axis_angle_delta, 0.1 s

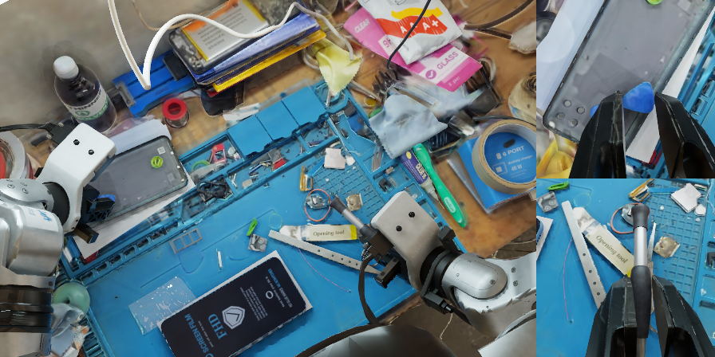R 164 -157 42, 68 18 -71, 26 -96 1, 14. L 369 100 46, 17 -37 -91, -90 -43 1, 21. Camera 104 23 697, 27 -16 -95, -51 -86 0

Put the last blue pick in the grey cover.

right position: 0.0 0.0 0.0; gripper: 0.0
left position: 0.3 0.5 -1.6; rotation: -0.01 0.03 1.00 2.1; gripper: 1.8
